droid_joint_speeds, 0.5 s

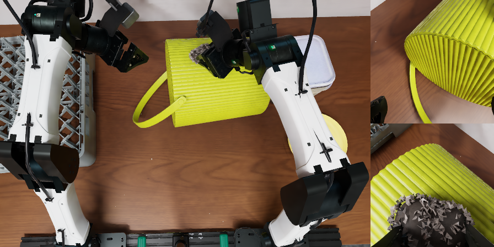R joints 14 106 104 -51 -26 -25, 450 -77 272, 43 54 -72, 74 -67 -6, 44. L joints -6 124 133 -77 38 33, 470 101 273, 24 -63 -74, -76 -60 26, 90. Camera 66 -15 885, 32 -1 -95, -3 -100 0

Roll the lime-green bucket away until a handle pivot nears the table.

[0.06, 0.04, 0.04, 0.00, -0.01, 0.00, 0.59, -0.01, 0.01, 0.01, -0.01, 0.00, 0.00, 0.00]
